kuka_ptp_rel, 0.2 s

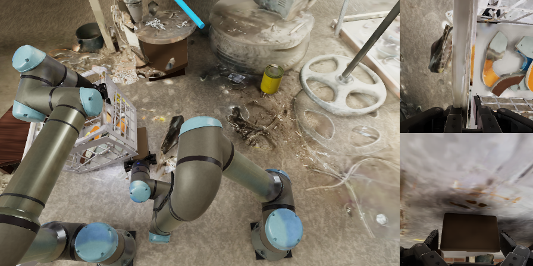R joints -6 -130 -119 5 38 58, 406 236 30, 81 20 -55, -23 97 0, 85. L joints 82 -104 107 -114 -106 -19, 477 303 350, 29 -30 -91, -10 93 -34, 15. Camera -151 -43 1027, 55 -1 -83, -6 -100 -3

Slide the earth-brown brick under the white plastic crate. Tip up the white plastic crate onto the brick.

R: PTP_REL {A1 0.12, A2 0.03, A3 -0.09, A4 -0.07, A5 -0.08, A6 0.20}
R: GRIP(84.8)
L: GRIP(14.6)
